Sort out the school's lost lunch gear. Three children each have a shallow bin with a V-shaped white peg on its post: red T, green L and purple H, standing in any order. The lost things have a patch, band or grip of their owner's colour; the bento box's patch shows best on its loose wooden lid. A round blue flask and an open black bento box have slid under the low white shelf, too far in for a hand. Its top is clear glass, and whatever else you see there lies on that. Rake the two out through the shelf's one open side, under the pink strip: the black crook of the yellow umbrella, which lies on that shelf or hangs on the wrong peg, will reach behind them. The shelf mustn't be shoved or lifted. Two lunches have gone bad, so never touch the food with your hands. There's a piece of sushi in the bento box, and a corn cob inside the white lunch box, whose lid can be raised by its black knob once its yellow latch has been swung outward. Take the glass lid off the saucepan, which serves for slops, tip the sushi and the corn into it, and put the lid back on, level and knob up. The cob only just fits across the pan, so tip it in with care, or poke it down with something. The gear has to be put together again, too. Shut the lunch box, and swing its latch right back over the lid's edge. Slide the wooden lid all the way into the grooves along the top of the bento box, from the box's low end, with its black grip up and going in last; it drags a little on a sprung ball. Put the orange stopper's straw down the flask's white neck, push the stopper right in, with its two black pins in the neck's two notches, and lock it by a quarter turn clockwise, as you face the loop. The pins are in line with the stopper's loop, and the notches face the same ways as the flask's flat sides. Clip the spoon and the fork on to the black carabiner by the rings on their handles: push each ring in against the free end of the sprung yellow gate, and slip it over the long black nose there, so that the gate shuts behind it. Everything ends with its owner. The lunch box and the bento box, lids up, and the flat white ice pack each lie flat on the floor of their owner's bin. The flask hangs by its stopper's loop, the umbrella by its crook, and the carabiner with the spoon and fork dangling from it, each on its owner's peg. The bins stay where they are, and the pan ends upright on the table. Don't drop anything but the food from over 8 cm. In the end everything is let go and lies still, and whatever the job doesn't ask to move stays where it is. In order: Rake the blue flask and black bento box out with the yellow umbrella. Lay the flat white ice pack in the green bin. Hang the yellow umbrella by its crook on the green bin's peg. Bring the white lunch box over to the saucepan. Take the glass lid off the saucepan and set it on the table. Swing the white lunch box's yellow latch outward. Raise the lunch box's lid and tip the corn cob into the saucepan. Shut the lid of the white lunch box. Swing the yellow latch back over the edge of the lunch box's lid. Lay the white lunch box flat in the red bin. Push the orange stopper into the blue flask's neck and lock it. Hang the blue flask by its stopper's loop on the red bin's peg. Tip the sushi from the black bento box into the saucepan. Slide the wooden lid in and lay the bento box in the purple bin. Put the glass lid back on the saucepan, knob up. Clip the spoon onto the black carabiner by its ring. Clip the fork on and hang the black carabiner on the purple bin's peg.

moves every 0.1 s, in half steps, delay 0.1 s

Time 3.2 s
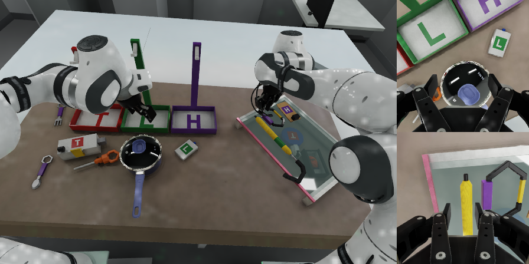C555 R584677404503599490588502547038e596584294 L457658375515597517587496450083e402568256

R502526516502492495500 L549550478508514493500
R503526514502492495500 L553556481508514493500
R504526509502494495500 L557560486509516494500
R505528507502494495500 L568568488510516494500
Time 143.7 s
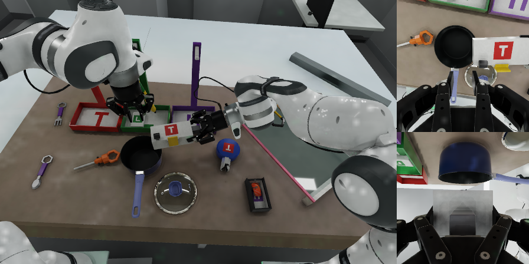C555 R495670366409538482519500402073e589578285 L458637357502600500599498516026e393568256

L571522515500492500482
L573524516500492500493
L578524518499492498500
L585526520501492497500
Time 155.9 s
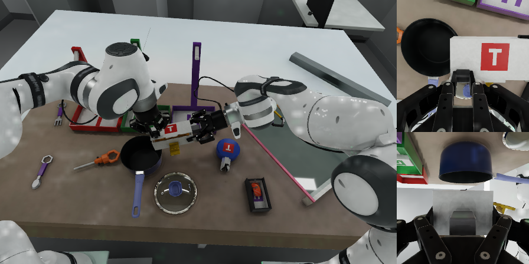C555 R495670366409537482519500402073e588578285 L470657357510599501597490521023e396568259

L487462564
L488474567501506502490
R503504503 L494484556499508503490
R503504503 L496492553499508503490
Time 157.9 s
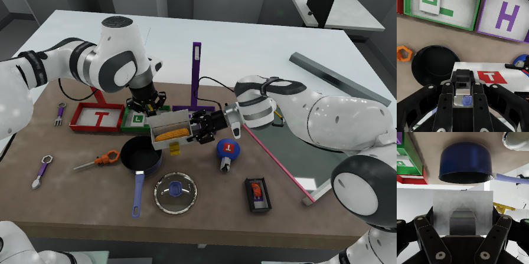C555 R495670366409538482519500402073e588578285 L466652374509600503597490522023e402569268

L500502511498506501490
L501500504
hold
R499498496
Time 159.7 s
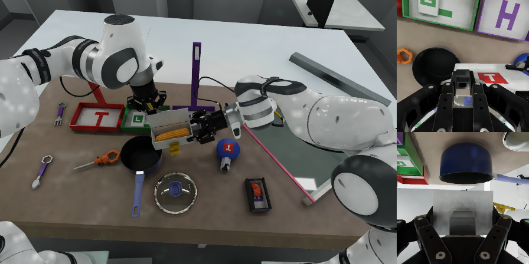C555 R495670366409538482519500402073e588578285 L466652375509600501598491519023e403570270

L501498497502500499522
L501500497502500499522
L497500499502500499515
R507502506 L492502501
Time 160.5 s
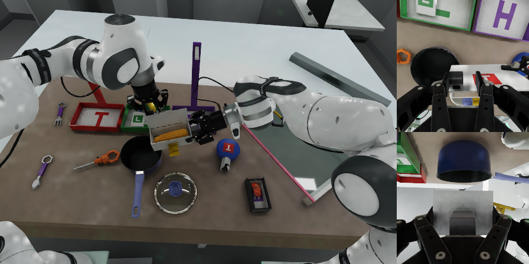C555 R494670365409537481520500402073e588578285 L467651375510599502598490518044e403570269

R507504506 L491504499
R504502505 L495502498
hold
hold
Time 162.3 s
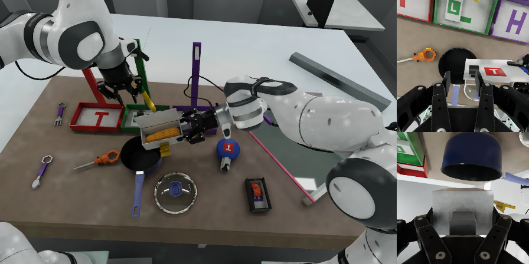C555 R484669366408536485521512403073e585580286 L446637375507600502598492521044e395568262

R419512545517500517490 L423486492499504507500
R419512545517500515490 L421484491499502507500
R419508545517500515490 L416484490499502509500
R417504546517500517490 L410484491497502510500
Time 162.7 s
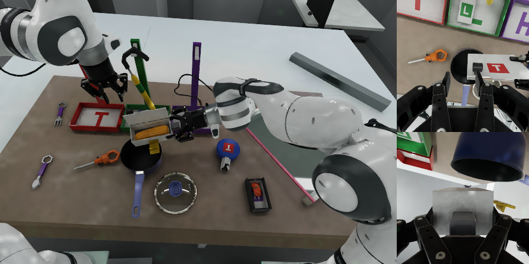C555 R473669370406533487521522405073e582583290 L435635374505600501598494521044e392568260

R434504539512500514490 L430486491497504508500
R444506538514500514490 L436488491499504507500
R454508536514500514490 L443488493499502507500
R458506534514502514490 L448490493499502507500
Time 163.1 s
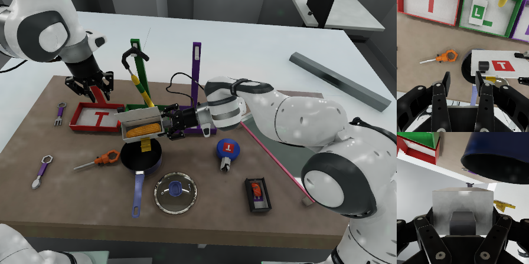C555 R465669372405529488521530407073e579587293 L424633373504600501598496520044e390568258

R462506530511502511490 L454490493499502507500
R468510528522502513490 L458490493499502507500
R474510526531502513490 L463492493499502507500
R479510523529502512490 L470494495499504507500
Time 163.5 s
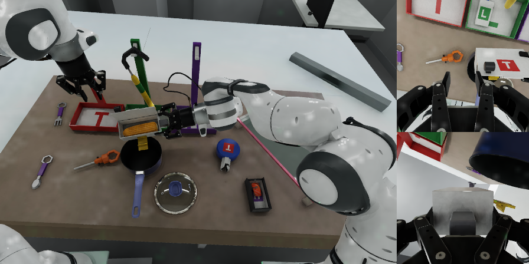C555 R462669374404527490520539410073e578588295 L419632373503600501598497521044e389569256

R484512519533502513490 L479494496498504505500
R488514518540502514490 L483496496498502505500
R489514515547502516490 L488496496
R491518510549502515490 L488496496
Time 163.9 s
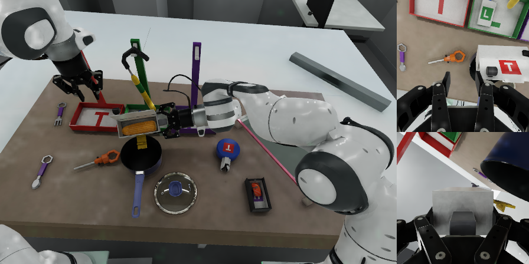C555 R461669376403524495518556419073e577589295 L417632373502600500598498520044e388569256

R492518507549502515490 L490496496
R494518507549502515490 L490494497
R496516506548502513490 L494494500
R498516505548502513490 L496494501
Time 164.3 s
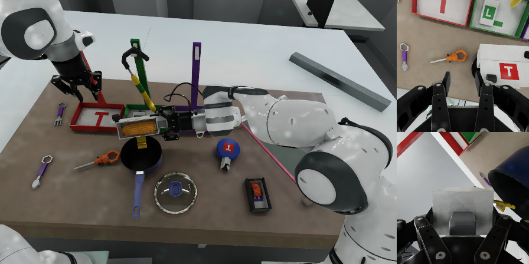C555 R460671376402519500515576436073e577589295 L416632372501600500598499520044e388569256

R498514505542502513490 L499494503
R498512505536500514490 L501496502
R498508505526500511490 L501496504
R496504506518500512490 L501496504
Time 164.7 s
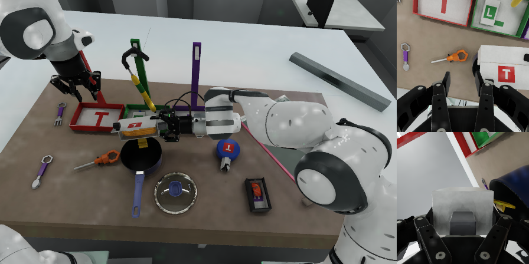C555 R460673375401516504513588454073e577589295 L415631372500600500598500520044e388569256

R497502508511502511490 L501498504
R497500508504502509490
R497502508501502508490
R497500508501502508490
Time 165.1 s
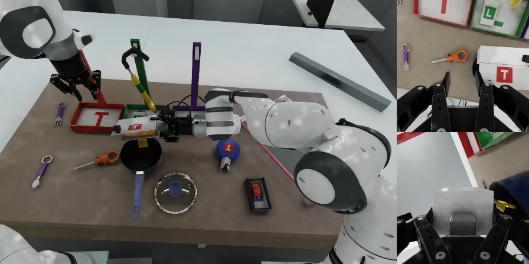C555 R460673375401515504512591460073e577590295 L416631372500600500598500520044e388569256

R497502508501502508490
R499502507501500508490
R500504506500500506490
R500502506
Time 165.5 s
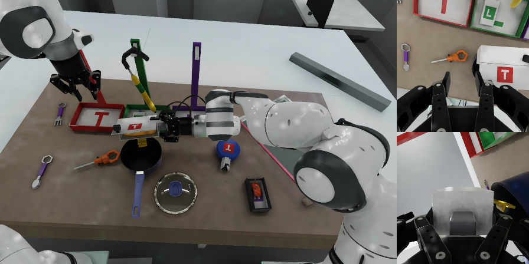C555 R460673375401512505509591460073e577590296 L416631372500600500598500520044e388569256

R498500505
R494496502
R494494502
R494496502
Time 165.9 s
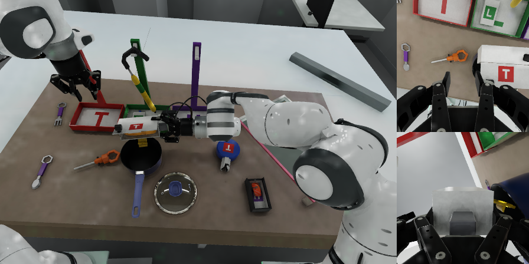C555 R461673375401511505508591460073e577591297 L416631372500600500598500520044e388569256

R497498503
hold
hold
R498504501
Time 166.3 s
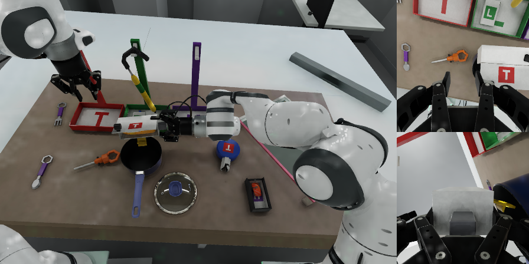C555 R460673376401510505507592460073e577591297 L416631373500600500598500520044e389569256

R500504500
R500504500
R500504500
hold
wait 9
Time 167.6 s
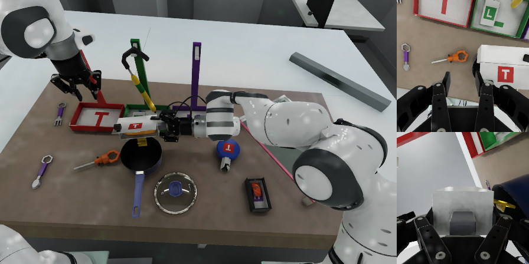C555 R460673376401511505508592461073e577591297 L416631373500600500598500520044e389569256

R500504494512496502490
R500510489524492506490
R502516484536490509490
R503520481544488513490
R505522481542488513490
R506518483540488514490
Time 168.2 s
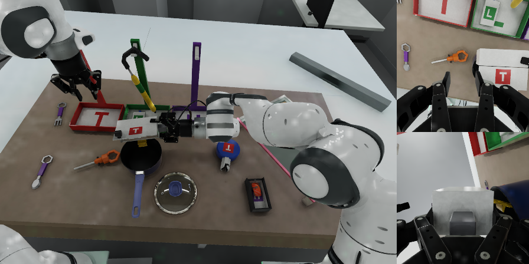C555 R460675374400508503507597475073e577592299 L416631373500600500598500520044e389569256

R506510487530492512490
R505504491523494510490
R503496492523496508490
R505492491523496508490
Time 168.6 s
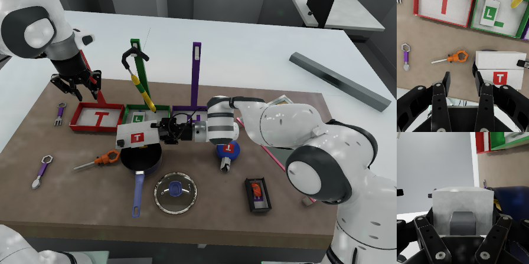C555 R460678372400504500504599489073e576595301 L416631373500600500598500520044e389569256

R507490491525496509490
R508492488525498509490
R510494487525498509490
R509494486523498510490
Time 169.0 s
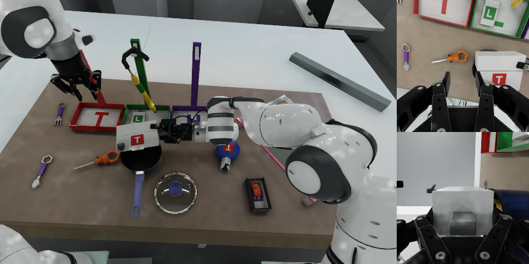C555 R460677372400502499502600500073e576595301 L416631373500600500598500520044e389569256

R511494485523500510490
R512494482523500510490
R514494481523500510490
R516494481523500510490
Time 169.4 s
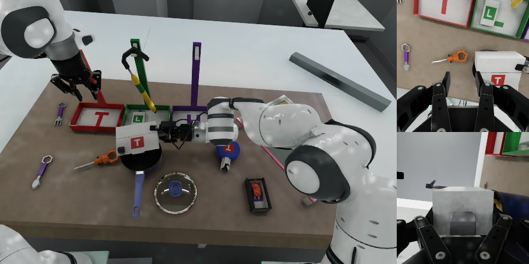C555 R459677371400501498500599511073e576595301 L416631373500600500598500520044e389569256

R516492481523502510490
R516492481523502510490
R516492481522502511490
R515492479522500511490
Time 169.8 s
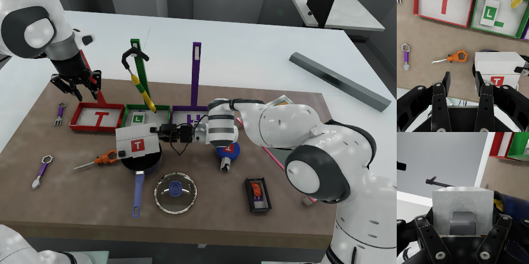C555 R460677369400498498498598522073e576595301 L416631373500600500598500520044e389569256

R516492481519500510490
R517494483516502509490
R516496485513502506490
R516496485509502507490
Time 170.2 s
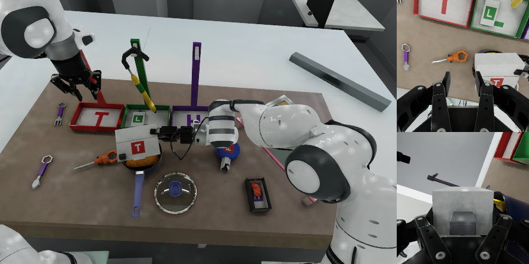C555 R460677368400496497496595530073e576595301 L416631373500600500598500520044e389569256

R516494485507502506490
R514494488504502505490
R514494488504502505490
R514494488
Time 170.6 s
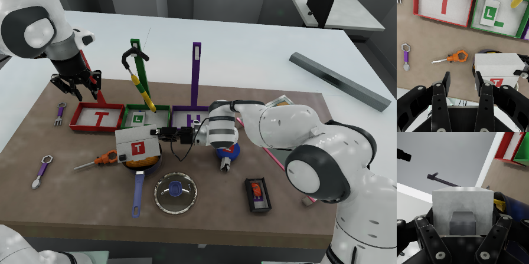C555 R460677368400496497495595532073e576595301 L416631373500600500598500520044e389569256

R514494488
R512494491
R506492493
R502490495
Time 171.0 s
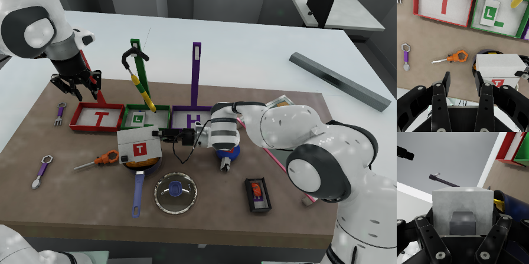C555 R462677367400494498493594533073e577595301 L416631373500600500598500520044e389569256

R499492496
R497496497
hold
R499504503
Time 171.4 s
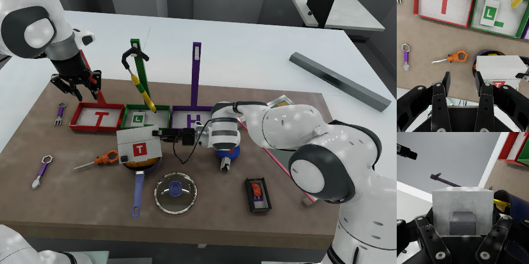C555 R462675366400493497493594534073e578594301 L416631373500600500598500520044e389569256

R499506503
R500506504
R500506504
R499504503
R499502503
hold
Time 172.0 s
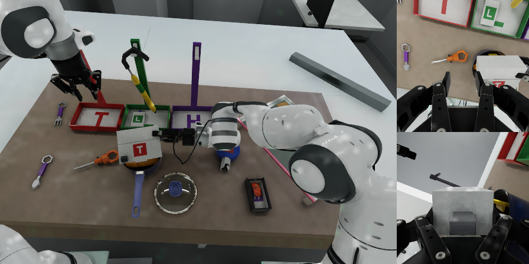C555 R462676366400494498494594534073e578594301 L416631373500600500598500520044e389568256

hold
R497496508486500497490 L532502498500500500460
R496490512474500495490 L561502497500500500460
R495486515470500495490 L572504497500500500460
R492476518465498494490 L587506497501498502471
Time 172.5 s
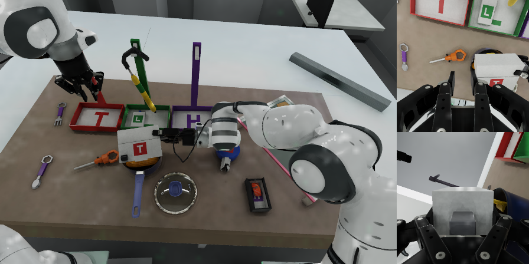C555 R462676367400495498495596527073e578594300 L419631372500600500598500518022e389568256

R491472521463498493490 L595506501501496502486
R492474518465498493490 L588504504503494501500
R493474520462496491490 L590500509502494499500
R495474519457496489490 L591498511504494499500
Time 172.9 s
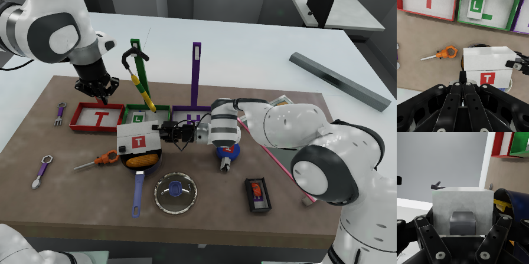C555 R461673370400497500497600509073e578593299 L431632370500600499599501516000e392568258

R494478517452494487490 L576496513504492499500
R494482513451492485490 L564496513503492501500
R493488509449492486490 L542496513503492501500
R494494507449492486490 L525496514502494499500
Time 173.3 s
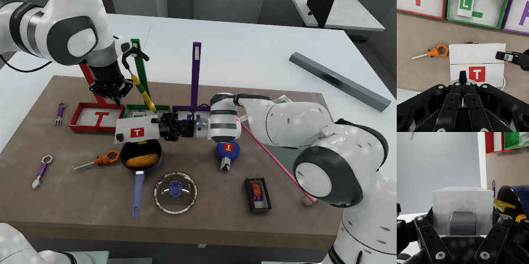C555 R461670373400501501501599484073e578591298 L441633370500600499599501516000e394568260

R495498504449492486490 L516494513502494499500
R495502504449492486490 L513494512502494499500
R495502504451492485490 L511492511502494499500
R495504504451492485490 L511494511502494499500
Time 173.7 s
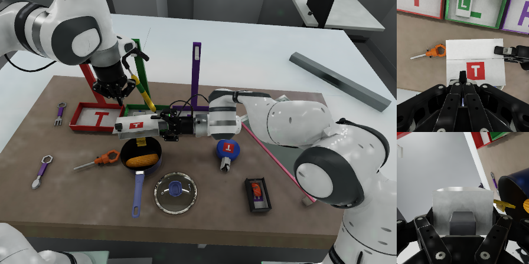C555 R461670374400506500505590457073e578591298 L442633370500600499599501517000e395568261

R495504504451492485490 L510496509502494499500
R496506506449494486490 L509498507
R498506505449494486490 L504500505
R498508505449492486490
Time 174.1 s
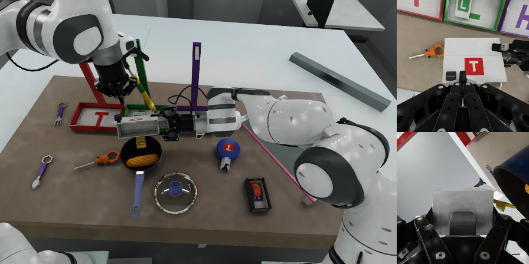C555 R461669375401510497510575435073e578591298 L444632371500600500598500519000e395568262

R515508500449492486490
R533508497449492486490
R563508490452494487490
R584504479452492487490
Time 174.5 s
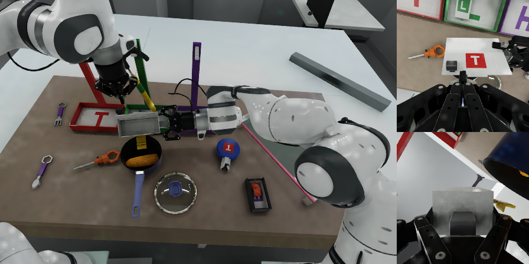C555 R462670375401514494513554417073e579591298 L444632371500600500598500520000e396568262

R576500474464492491490
R585498464463492489490
R590496455461490488490
R575496455467490487490
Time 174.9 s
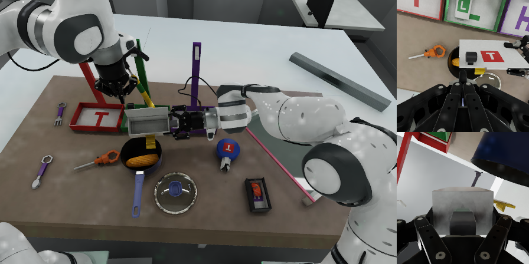C555 R472670375401514491514535407073e583589297 L444632372500600500598500520000e396568262

R575496457470490488490
R572496458472492490490
R568498460472492490490
R557500464477492490490
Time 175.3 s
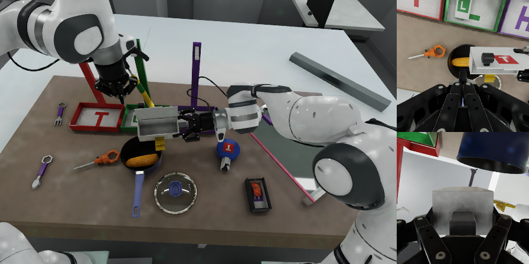C555 R482670372402516488515519403073e587586295 L444632372500600500598500520000e396568262

R551500467479490491490
R544498470484490491490
R540498471486490493490
R536498473486492493490
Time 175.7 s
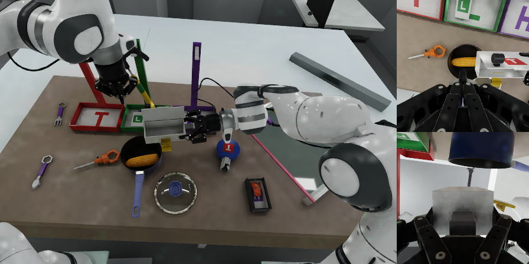C555 R488670370402516486516509402073e589584293 L444632372500600500598500520000e396568262

R536498473488492492490
R531500475491490493490
R531498475491490493490
R531498475491490493490
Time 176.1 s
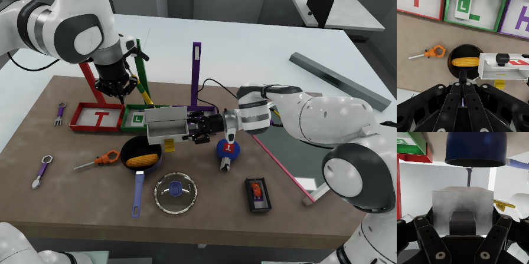C555 R490670369402516485516504401073e590583293 L444632372500600500598500520000e396568262

R529498475491492495490
R523500478495492493490
R520500479496492495490
R517498478498490494490
